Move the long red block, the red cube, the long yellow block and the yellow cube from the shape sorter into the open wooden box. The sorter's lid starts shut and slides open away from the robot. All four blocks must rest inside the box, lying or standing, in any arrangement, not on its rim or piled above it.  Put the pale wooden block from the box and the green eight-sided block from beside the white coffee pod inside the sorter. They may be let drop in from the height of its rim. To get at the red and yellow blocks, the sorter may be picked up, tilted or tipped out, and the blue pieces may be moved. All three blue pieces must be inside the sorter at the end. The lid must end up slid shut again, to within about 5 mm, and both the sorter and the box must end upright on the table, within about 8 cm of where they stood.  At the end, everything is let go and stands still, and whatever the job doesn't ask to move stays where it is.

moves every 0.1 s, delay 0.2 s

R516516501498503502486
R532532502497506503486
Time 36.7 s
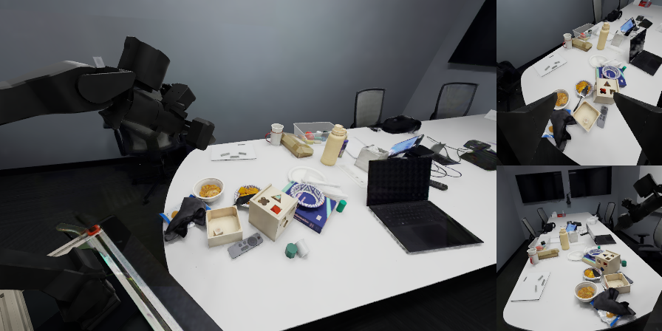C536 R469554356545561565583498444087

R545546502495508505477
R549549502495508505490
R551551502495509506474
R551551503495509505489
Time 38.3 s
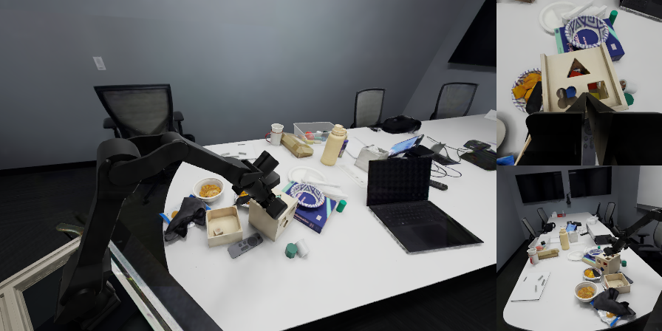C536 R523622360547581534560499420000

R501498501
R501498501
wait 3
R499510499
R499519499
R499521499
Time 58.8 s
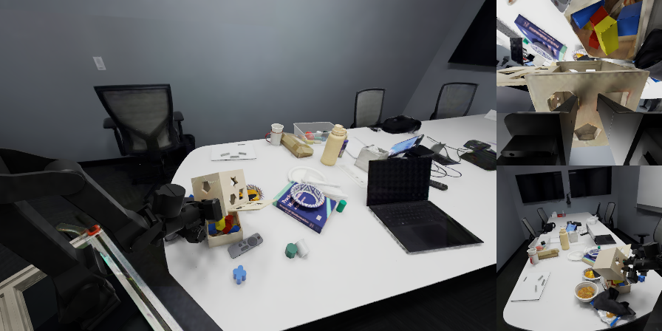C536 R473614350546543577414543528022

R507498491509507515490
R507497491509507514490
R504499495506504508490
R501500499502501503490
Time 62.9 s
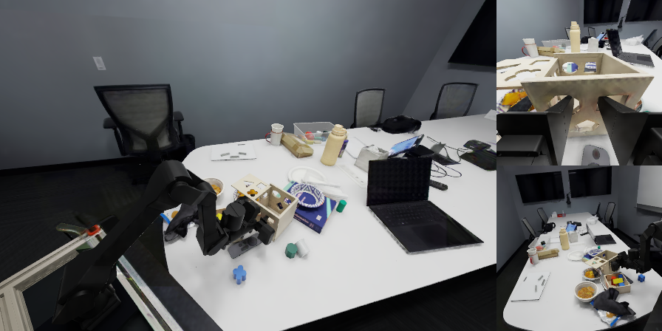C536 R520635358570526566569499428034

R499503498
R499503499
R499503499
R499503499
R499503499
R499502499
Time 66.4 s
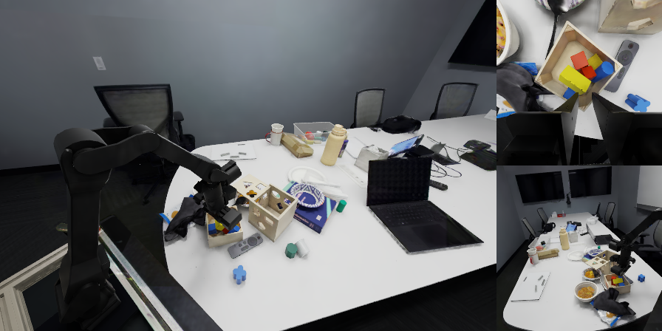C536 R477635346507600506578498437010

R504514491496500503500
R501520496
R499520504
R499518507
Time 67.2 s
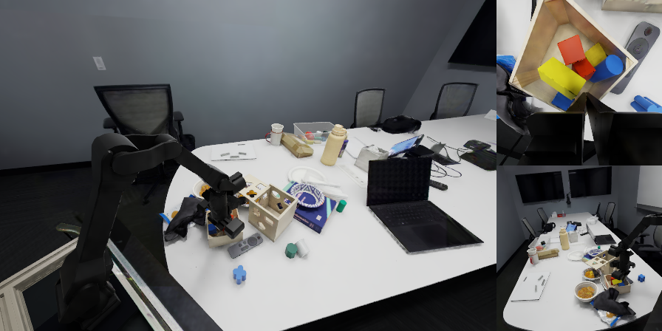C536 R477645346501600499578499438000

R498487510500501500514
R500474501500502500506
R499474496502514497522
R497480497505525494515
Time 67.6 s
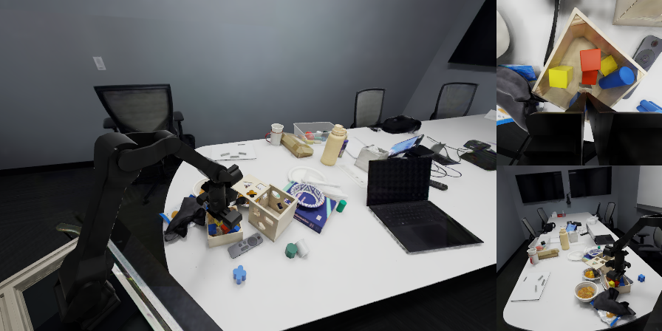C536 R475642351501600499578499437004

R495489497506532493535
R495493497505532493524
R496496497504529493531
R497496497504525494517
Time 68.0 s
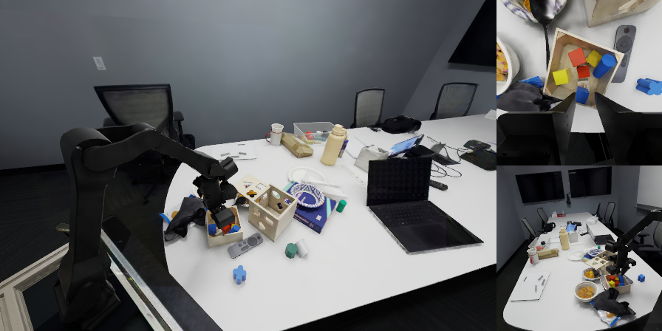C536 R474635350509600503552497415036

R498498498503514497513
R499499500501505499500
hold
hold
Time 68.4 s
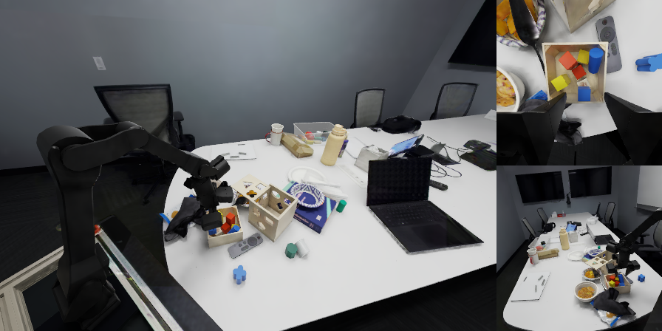C536 R473634349517599503526498404058

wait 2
R497509499498500509495
R493518498496499518495
R493524497496499518492
R494525498497499513500
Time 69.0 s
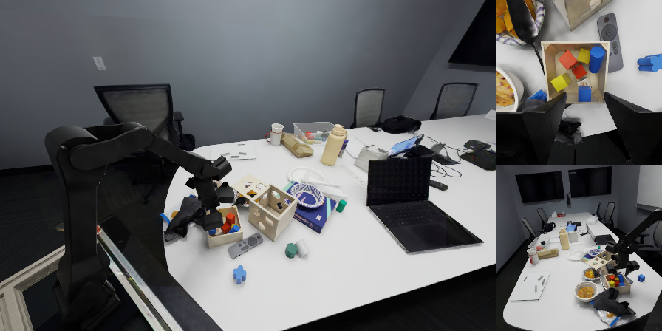C536 R472637348506600500527498404052

R496523499498500507500
R498521500
R499518500
R500516500
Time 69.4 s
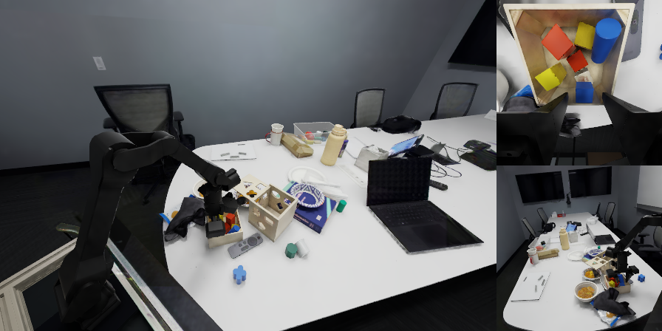C536 R470645347493600496528498404052

R500508500500500500463
R499503500500500500463
R500500500500500500477
R500500499500500500490
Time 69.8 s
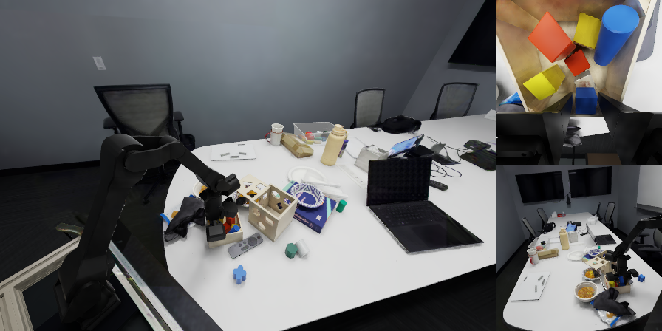C536 R470650347493600496528498404032

R500500500500500500490
R499500500500500500490
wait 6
R502484501
R503468502
R505455503
R505451503
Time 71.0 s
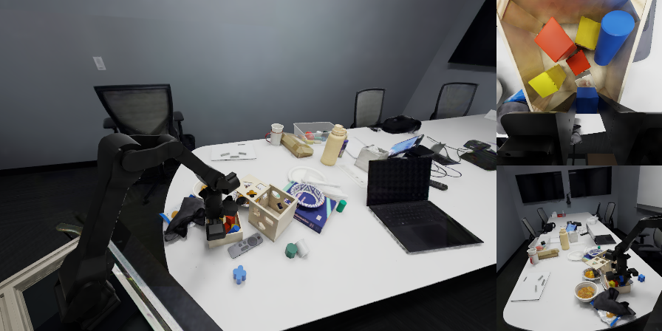C536 R470647348494600497528499404025

R499444500501500498490
R494438497502500496490
R515447501504500493490
R538460507506500491490
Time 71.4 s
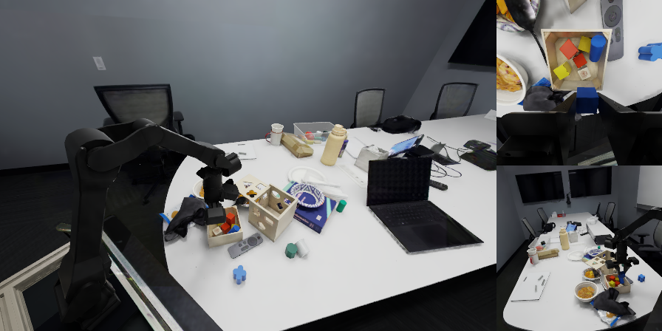C536 R470626348495600497528499404025

R557480512506500490490
R564495515505500491490
R567502515505501491490
R567502515506501491490
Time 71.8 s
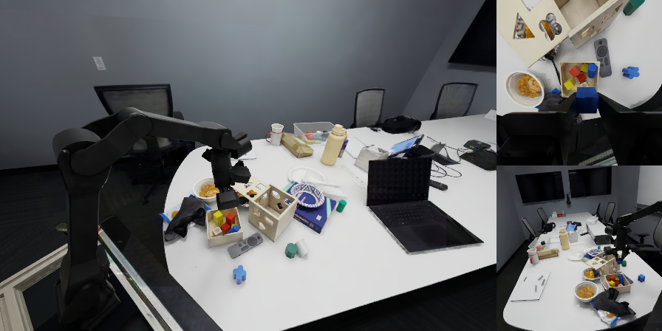C536 R486613353506600505528503404025

R566503515506500491490
R565504515505500491490
R550516513504500494490
R537527512502500496490
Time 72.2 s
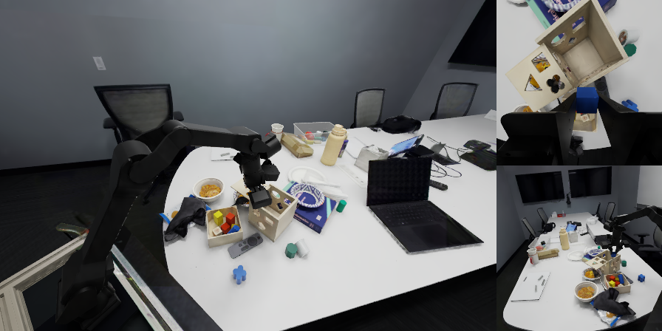C536 R513615359518598513528507404025

R522535509
R514536508
R509533507
R508531506
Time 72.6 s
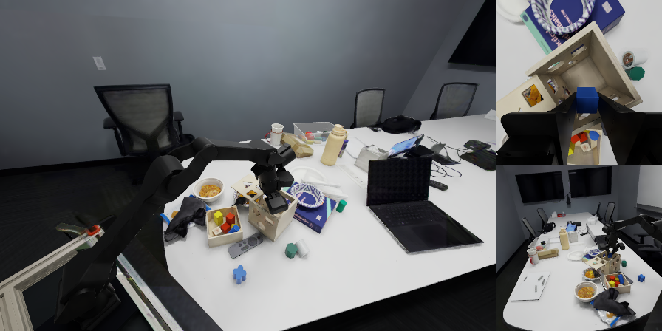C536 R525626364522596515528508404025

R505517503
R502505502
R502498500
R502499500
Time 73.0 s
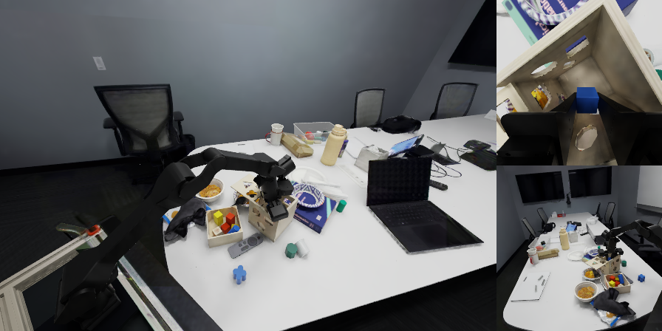C536 R527637365522596515528508404025

R500500500
R500500500500500500514
R500500500500500500514
R497485498500500499512
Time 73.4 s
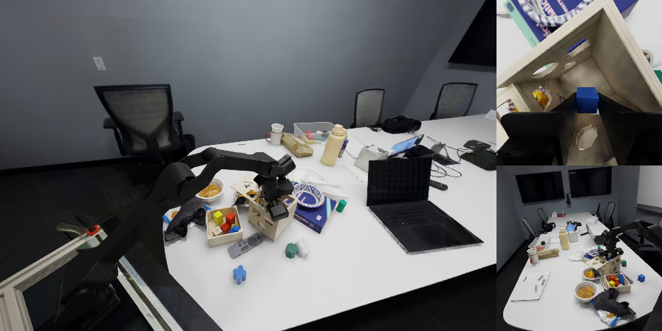C536 R528636365522596515528508404026

R493472495
R481462491499498500500
R469461488499495501500
R454479486497491501500
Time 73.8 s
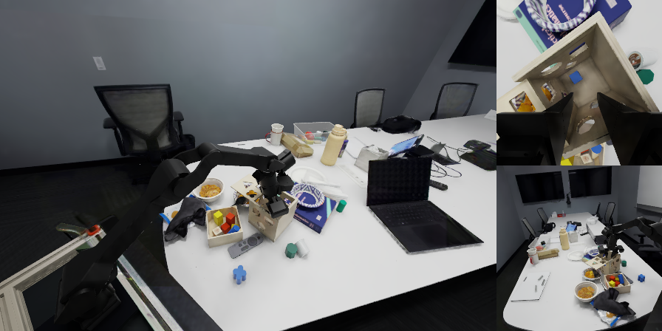C536 R526629364523596515529508405036

R444498486496487501500
R438508487495485501500
R438507486495486501500
R438506486495486501500
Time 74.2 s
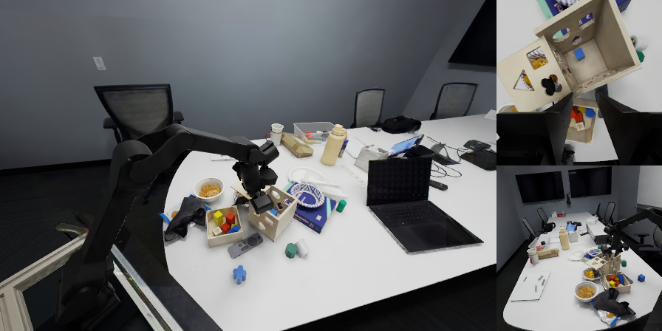C536 R507621359519597514542505409036

R439507486495486501500
R446516488496487501513
R454524490496489501513
R474529494498494501522
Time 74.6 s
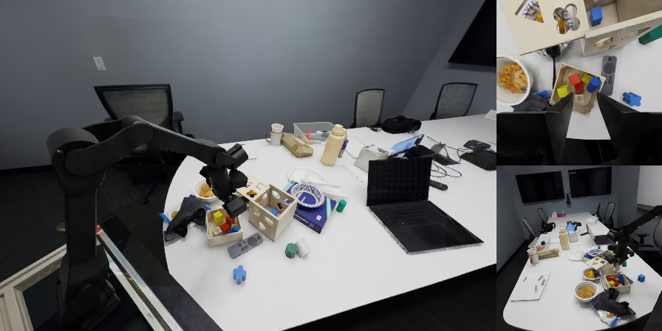C536 R483624352516598512559500419037

R492527498499498500514
R501516499500500500511
R500505500
hold
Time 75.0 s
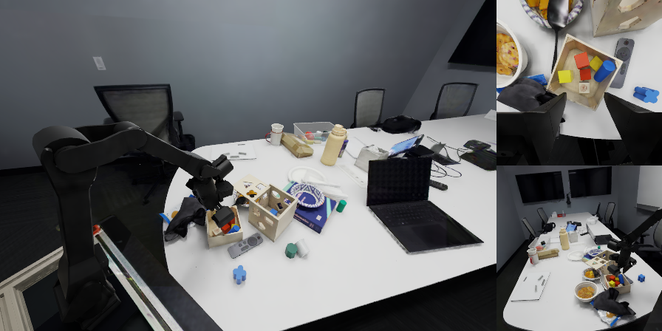C536 R474633350514598511565499424058

hold
R499515498493500508491
R497529497486499516491
R497535497488499514489
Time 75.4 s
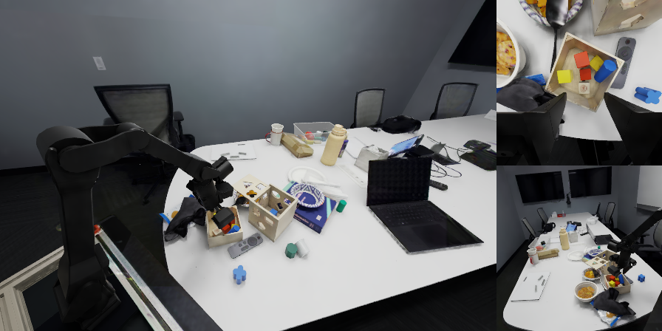C536 R474635350513599509565499424058

R497534497493499508500
R499532499498500503500
R499530499
R499526499
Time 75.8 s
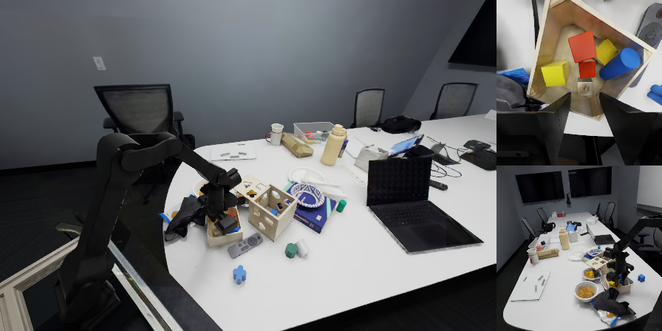C536 R473648349498600495566498425043

R499521499
R499511500500500500471
R499504500500500500471
R500501500500500500481
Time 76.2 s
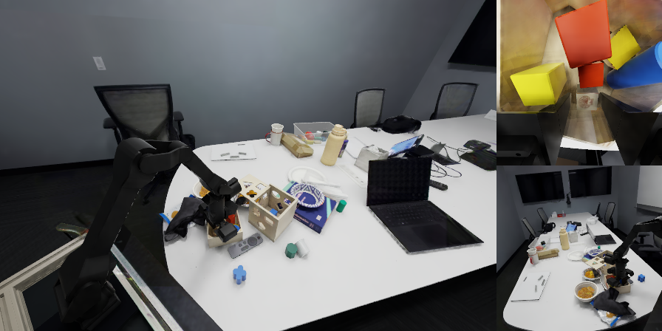C536 R472657348497600495566498425039

R499500499500500500490
R499500499500500500490
R499500499499500500490
hold
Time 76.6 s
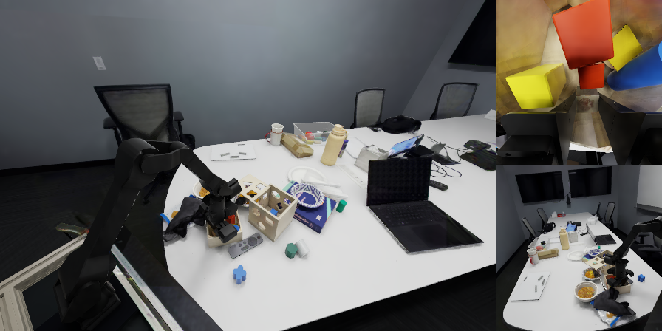C536 R472657348497600495566498425025

hold
hold
hold
hold
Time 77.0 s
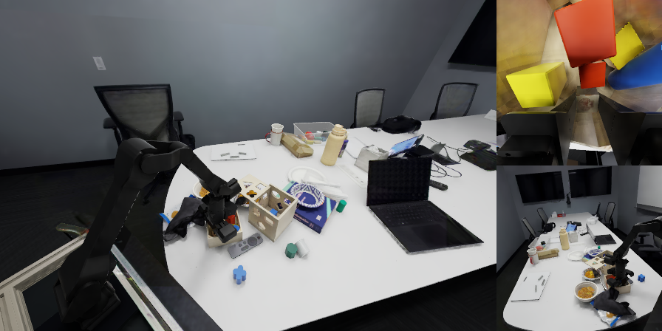C536 R472657348497600495566498425025

hold
R501485501
R502469502
R504456503
R504452503
R502444502502500498490
R501437502503500496490
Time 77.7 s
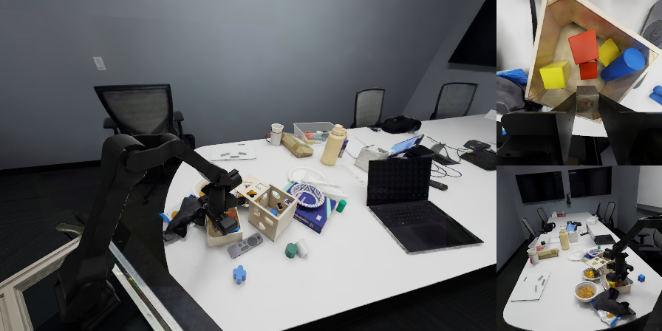C536 R473643349497600495566498425025

R518442504505500493490
R535451507506500492490
R554471511507500491490
R562485512507500490490
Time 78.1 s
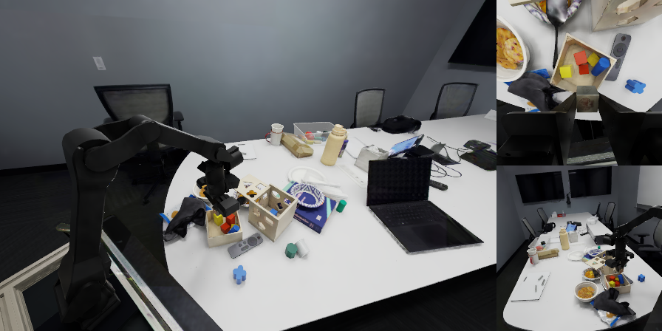C536 R478623351503600500565498424025

R565494513507500490490
R566493513507500490490
R565494514507499490490
R565494514508499490490
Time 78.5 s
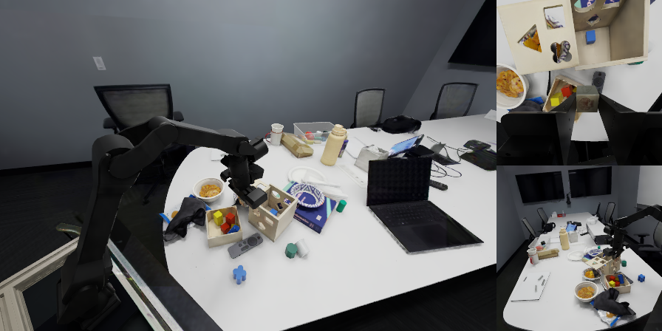C536 R502617357516598510565497424025

R556505513506500493490
R547516512504500495490
R530527512502500497490
R518532510
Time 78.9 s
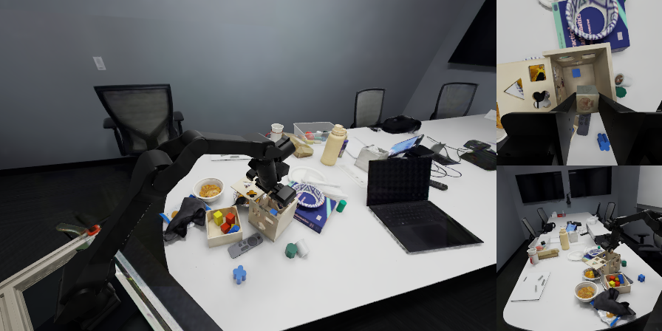C536 R526618363527595519565497424025

R511531508
R510528508
R506516505
R502504502
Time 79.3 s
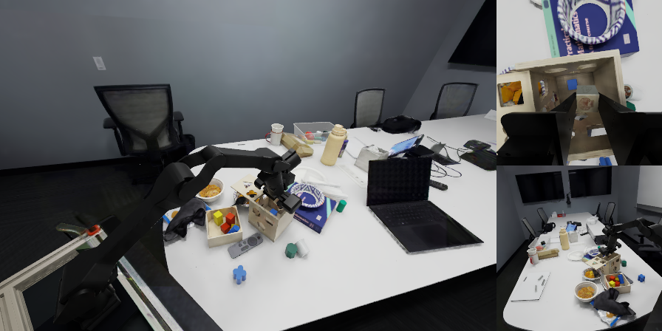C536 R533631366528594520565497424025

hold
hold
hold
hold
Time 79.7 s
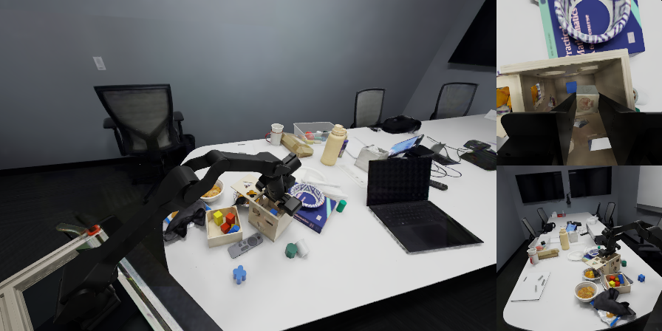C536 R534634367528594520565497424025

R501500500500500500514
R500501500500500500514
R495484496500500500512
R489469493
R470467487498487500500
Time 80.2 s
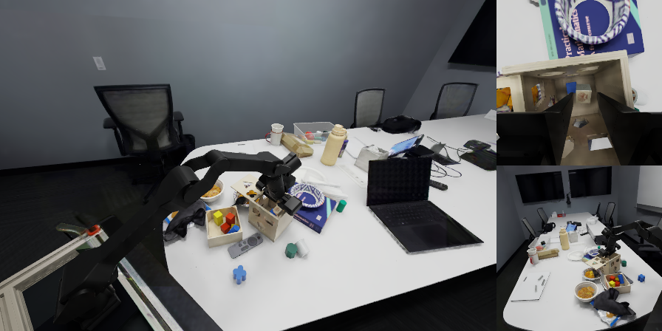C536 R534633367528594520565497424036

R453475483496475501500
R439492481493462502500
R434502481492457503500
R431508481492454503500
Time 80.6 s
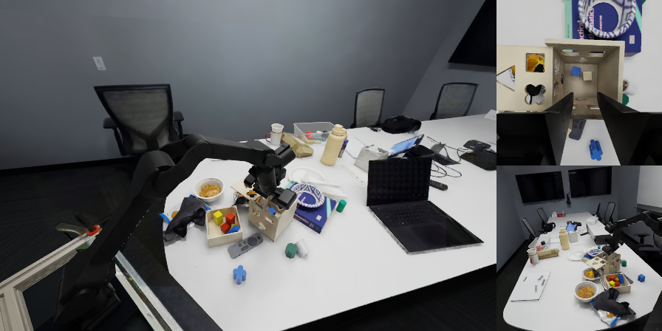C536 R521621361522595522580495441036

R431508481492454503500
R436515482493458502513
R441523483493461502513
R466529490496477501525
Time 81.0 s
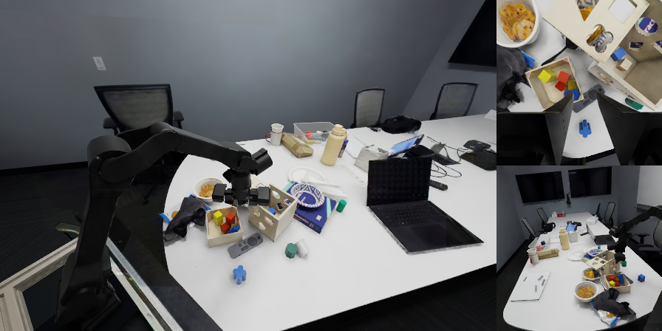C536 R494623352504598521600496500037

R488531497499491501518
R501519500500500500512
R500507500
hold
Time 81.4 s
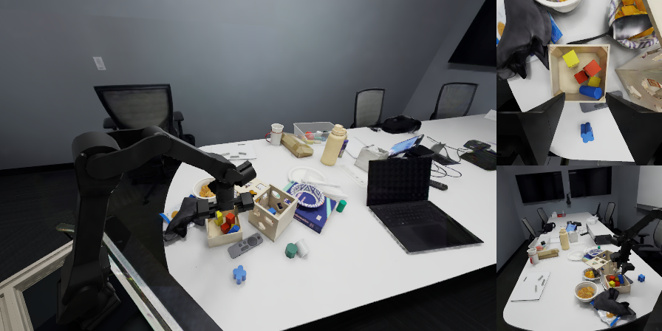C536 R482633349497598518596498527062

hold
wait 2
R505509495494500499495
R511518491488501497495
R511522490487501497492
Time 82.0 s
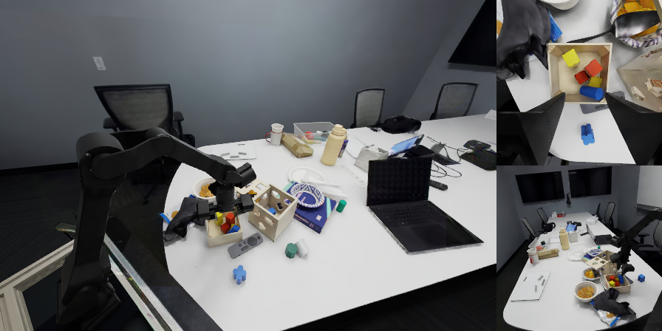C536 R482634348497599517596498528062

R509520493490501497500
R504517497495500499500
R501515499
R496509498
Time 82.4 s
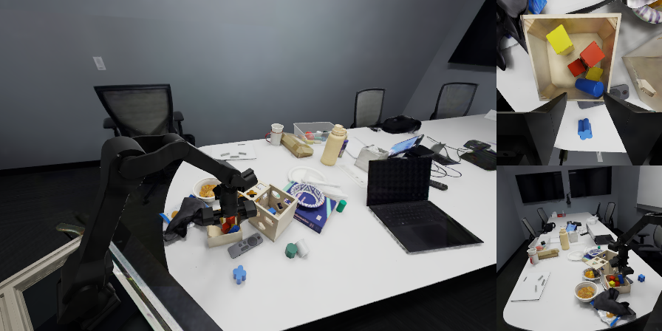C536 R486642345501600502596499527056

R491504497
R488500497
R488499497
R489499497
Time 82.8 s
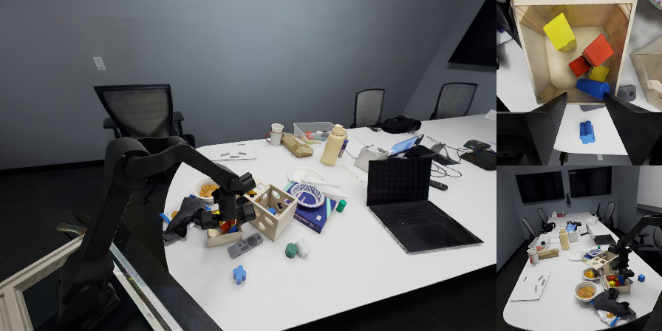C536 R484645344501600501596499527056

R489499497
R496494499
R503488502
R508485504
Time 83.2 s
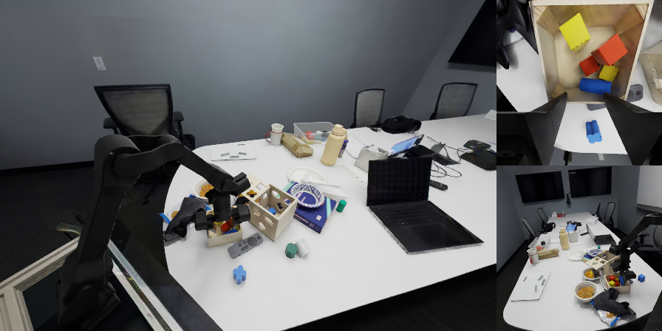C536 R480644343501600501596499527056

R507487504
R504492502
R501497501
hold
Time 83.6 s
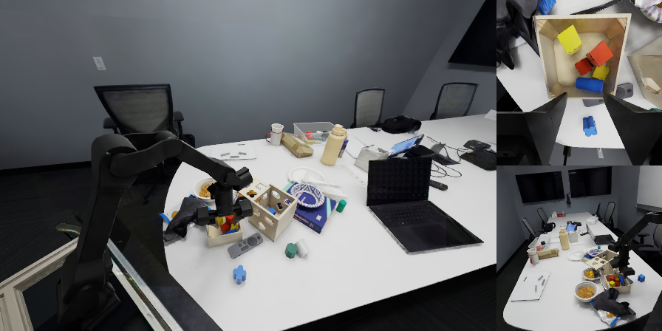C536 R483639344501600501596499527056

hold
R499505501501500489507
R498510502503499479507
R498513503503498476513
R499513503503499479513
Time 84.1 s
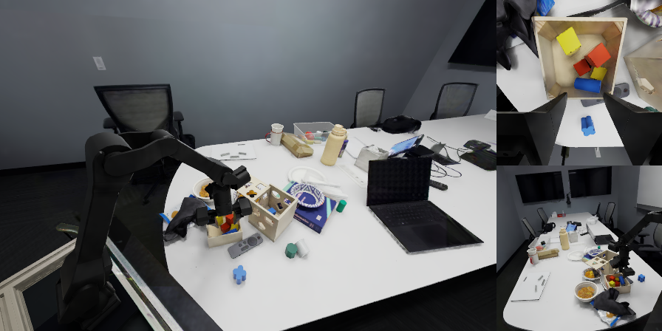C536 R482640345510599503596490528056

R502514501502500488509
R504514500501500496500
R506514501
R504515501
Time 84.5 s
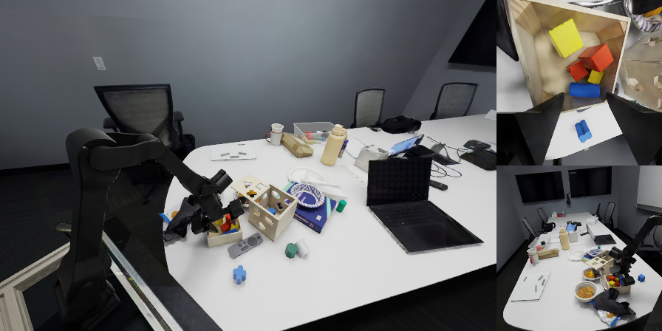C536 R483646345533594507590466528065

R504512501
R503511501
R504510501
R504510501
